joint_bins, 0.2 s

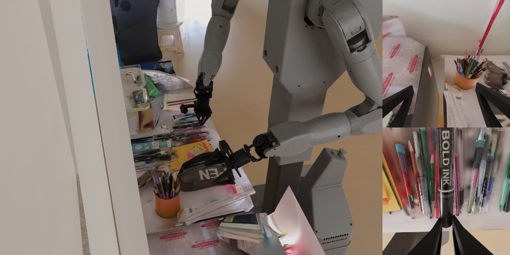R joints -33 -54 88 97 -113 -22 -48, 345 -236 52, 5 0 -100, -3 -100 0, 14. L joints -29 7 7 -115 8 22 3, 453 298 256, 90 0 -43, 0 -100 0, 89. Torso joints -106. Base. Head -25 62. Camera 815 1452 1469, -19 -75 -64, -97 24 0

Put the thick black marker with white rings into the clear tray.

128 127 128 130 128 127 127 29 128 128 128 128 128 128 128 252 128 128 128 128 128 128
